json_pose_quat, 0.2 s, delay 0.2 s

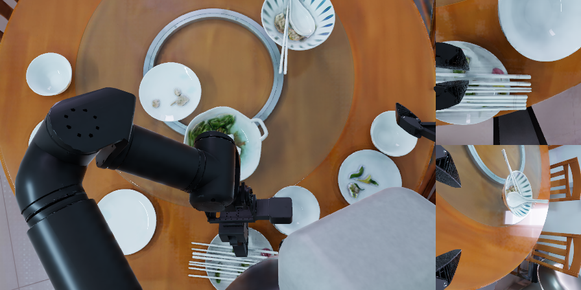R 377 -343 215, 79 21 -58, 26 -97 0, 92. L 92 67 50, -48 -16 -86, -87 22 44, 14. Camera 169 123 1002, 19 -3 -98, -14 -99 0
{"right": {"position": [0.377, -0.343, 0.215], "rotation": [0.061, -0.882, -0.116, -0.453], "gripper": 0.092}, "left": {"position": [0.092, 0.067, 0.050], "rotation": [0.242, 0.617, -0.743, -0.096], "gripper": 0.014}}

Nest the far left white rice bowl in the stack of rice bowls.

{"left": {"position": [0.104, 0.063, 0.071], "rotation": [0.244, 0.616, -0.743, -0.093], "gripper": 0.044}}
